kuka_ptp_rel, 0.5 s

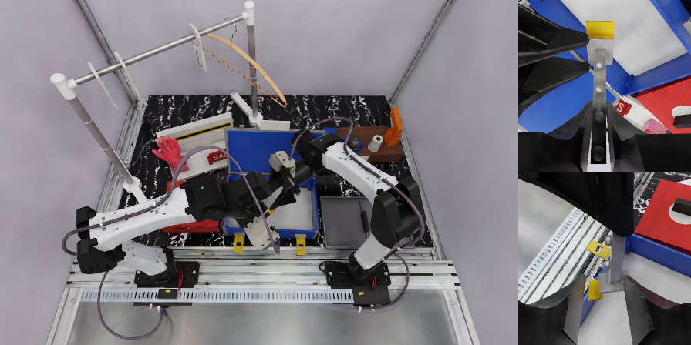R joints 30 95 75 -68 -75 -82, 171 -19 199, -48 83 -27, 87 47 -11, 40. L joints -71 78 80 -65 -8 76, 157 34 232, 29 -39 -87, -50 71 -49, 13. Camera -171 12 947, 50 0 -86, 0 -100 0

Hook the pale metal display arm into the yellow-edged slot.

R: PTP_REL {A1 -3.15, A2 1.54, A3 3.22, A4 -7.92, A5 0.42, A6 -6.34}
R: GRIP(41.0)
L: PTP_REL {A1 6.22, A2 -3.33, A3 -3.83, A4 2.11, A5 -1.28, A6 -13.57}
L: GRIP(0.0)
